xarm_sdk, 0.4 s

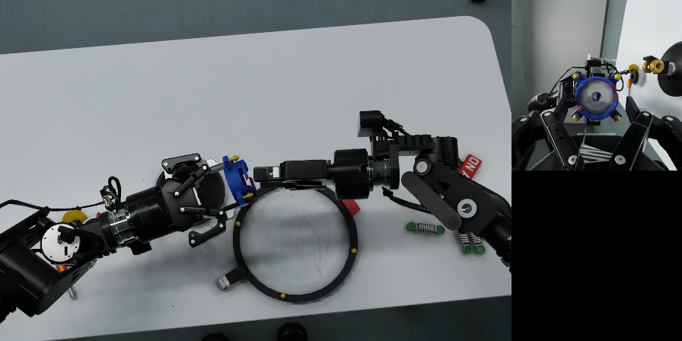R 390 -21 220, 12 98 -12, 12 -14 -98, 78. L 388 14 214, 23 -97 0, 97 23 8, 61. Camera 159 14 1044, 28 -4 -96, -13 -99 0
right.set_servo_cartesian([390.1, -20.9, 220.4, -97.2, -8.0, -6.1])
right.set_gripper_position(758)
left.set_servo_cartesian([387.7, 13.9, 214.4, 93.3, 85.2, 16.6])
left.set_gripper_position(592)

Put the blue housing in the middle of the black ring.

right.set_servo_cartesian([393.5, -5.7, 219.2, -97.2, -8.1, -6.1])
right.set_gripper_position(757)
left.set_servo_cartesian([387.8, 13.9, 214.4, 93.0, 85.2, 16.3])
left.set_gripper_position(193)
